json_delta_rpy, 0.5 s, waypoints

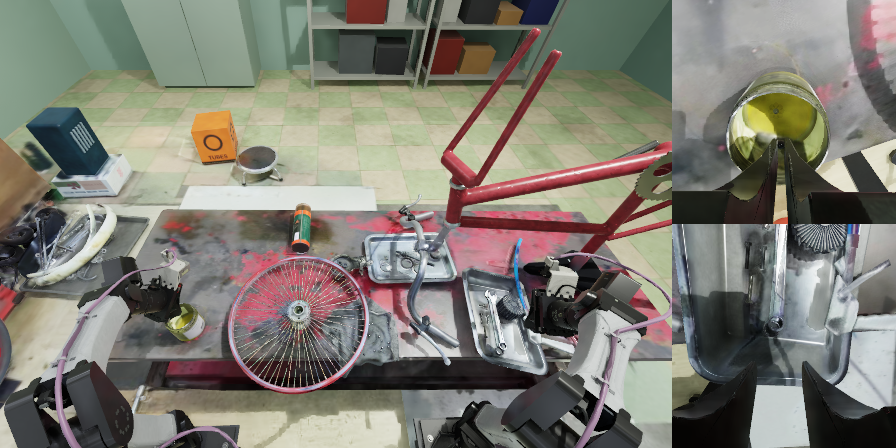R 216 -521 173, 51 -5 -86, -11 -99 -1, 31. L 300 415 113, 48 -21 -85, -39 -92 1, 4. Camera -51 -5 881, 65 -3 -76, -3 -100 1

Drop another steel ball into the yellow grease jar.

{"right": {"position": {"x": 0.6, "y": 0.6, "z": -0.5}, "rotation": {"roll": 0.1, "pitch": 0.1, "yaw": 0.2}, "grip": 0.35}, "left": {"position": {"x": -2.2, "y": -3.1, "z": 0.0}, "rotation": {"roll": -0.5, "pitch": -0.5, "yaw": -0.4}, "grip": 0.00}}
